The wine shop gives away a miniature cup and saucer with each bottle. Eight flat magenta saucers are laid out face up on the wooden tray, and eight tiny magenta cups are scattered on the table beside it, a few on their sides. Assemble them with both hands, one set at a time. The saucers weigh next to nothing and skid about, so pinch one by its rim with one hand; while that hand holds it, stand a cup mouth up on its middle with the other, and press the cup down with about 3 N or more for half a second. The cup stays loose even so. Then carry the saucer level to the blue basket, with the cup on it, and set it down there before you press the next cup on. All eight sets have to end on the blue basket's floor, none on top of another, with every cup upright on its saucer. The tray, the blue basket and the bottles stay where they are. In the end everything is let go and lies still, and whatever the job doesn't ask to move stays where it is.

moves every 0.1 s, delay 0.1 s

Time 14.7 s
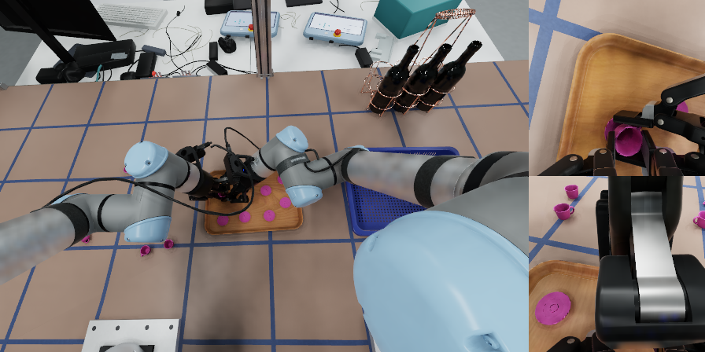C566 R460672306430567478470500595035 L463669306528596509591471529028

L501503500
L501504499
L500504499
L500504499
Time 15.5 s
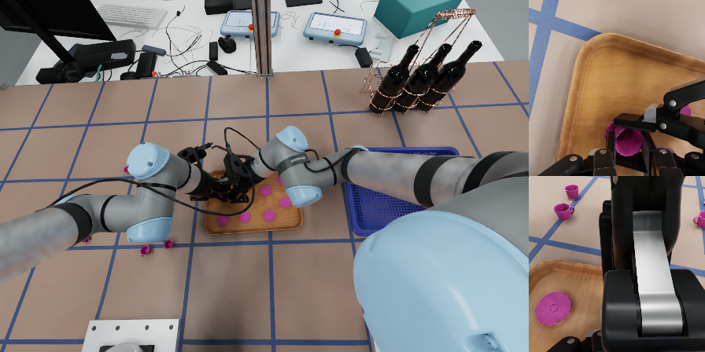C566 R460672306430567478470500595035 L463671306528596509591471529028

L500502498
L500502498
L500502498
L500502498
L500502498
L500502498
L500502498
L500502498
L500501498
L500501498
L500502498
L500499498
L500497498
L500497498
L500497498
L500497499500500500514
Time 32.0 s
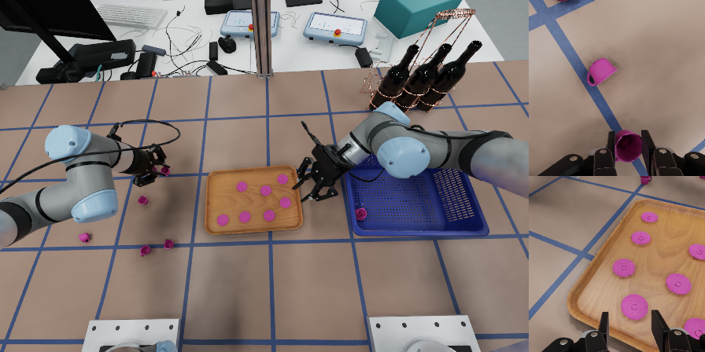C566 R519662302436568463450500587043 L412665327513596526544471585027

R480516497
R490509498
R496505499
R498503500
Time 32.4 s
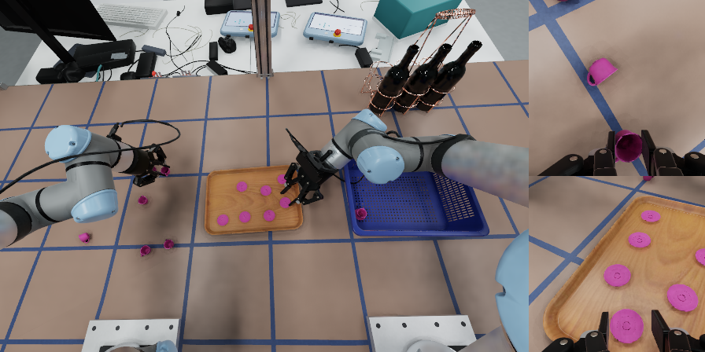C566 R513667301437568462448500585043 L412665327513596526544471585027

hold
hold
hold
hold
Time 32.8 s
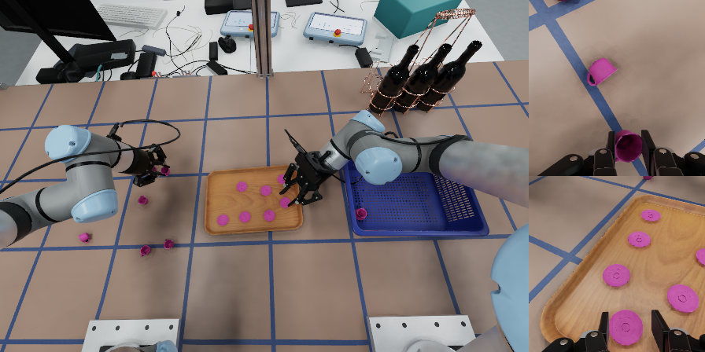C566 R512668301438568461448500585043 L412665327513596526544471585027

hold
L507500500500502500490
L529499500500505500490
L561498499500510500490
L598497495500516500490
L632495487500521500490
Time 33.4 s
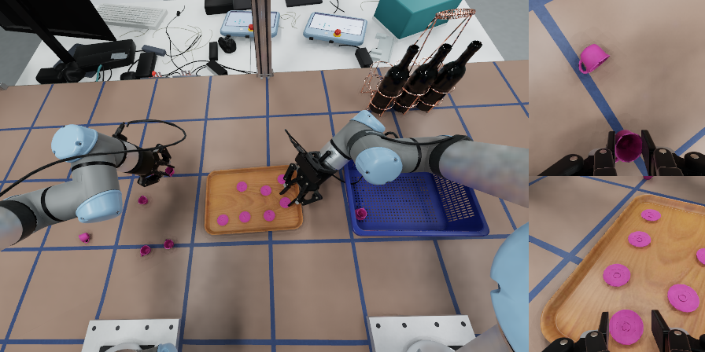C566 R512668301437568461448501585043 L419665327514596525547471583027

L612497487500517500490
L630496476500520500490
L643496462500522500490
L616496467500518500490
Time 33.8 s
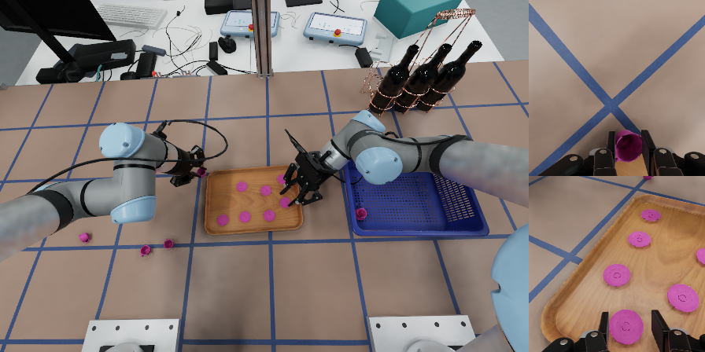C566 R512668301437568461448501585043 L444664325518596523558471576027

L628496453500521500490
L629495442500522500490
L602496451500517500490
L600496445500517500490
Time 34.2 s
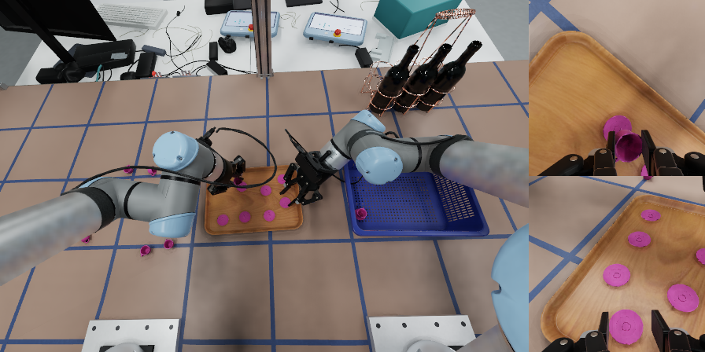C566 R512668301438568461448500585043 L475663315522596520570471565027

L588497446500515500490
L572497453500513500490
L550498466500509500490
L531499479500506500490
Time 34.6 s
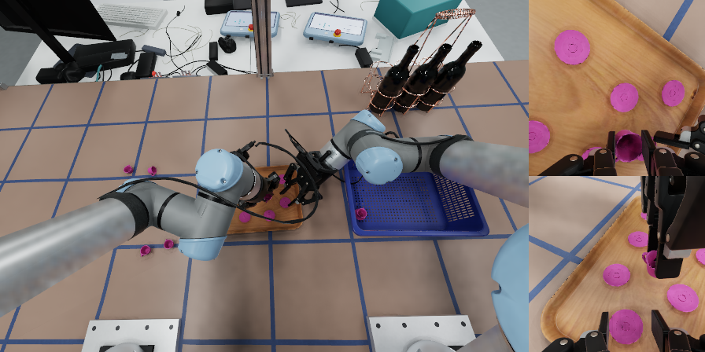C566 R512668301438568461448500585043 L500662301524596516579471553027

L516500489
L508500495
L504501498
L502501499
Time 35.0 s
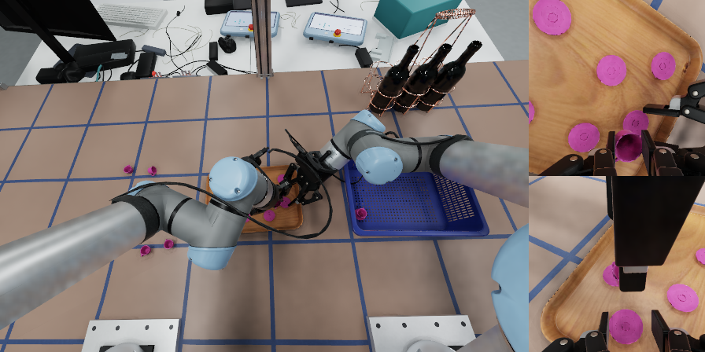C566 R512668301438568462448500585043 L506661297525596515581471550027

hold
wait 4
R498505497 L502502503
R497510495 L504505504
R496513494 L505506505
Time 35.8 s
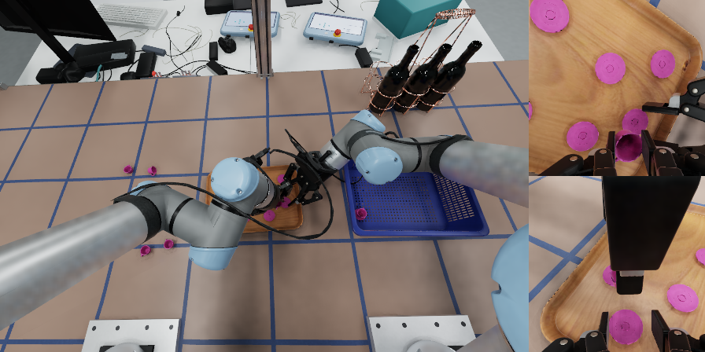C566 R512668301438568462448500585043 L507662297525596515582471550027

R497513494 L508509505
R498512495 L510511506
R498508497 L511513506
R499506498 L512514507
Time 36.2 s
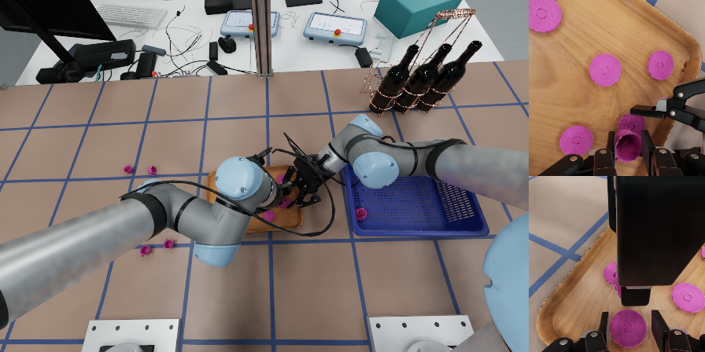C566 R511670300438568462448500585043 L508663298525596515581471550027

R499503498 L513514507
R500502498 L513514508
R500501498 L510513506
L508512504
